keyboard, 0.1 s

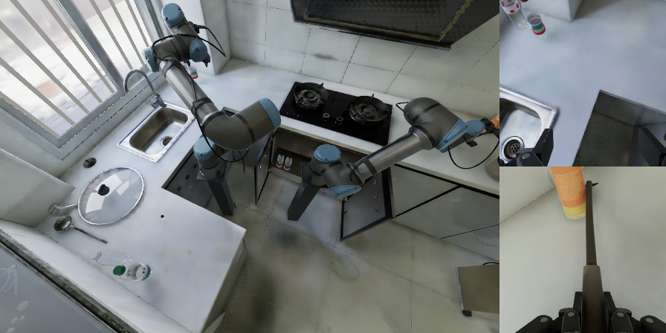R 1277 926 740, 68 66 30, 27 16 -95, 24. L -280 557 957, 2 87 49, 100 2 -7, 87. Camera 977, -2 85 52, 100 3 0

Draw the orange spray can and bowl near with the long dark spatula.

R> a6 w1 x24
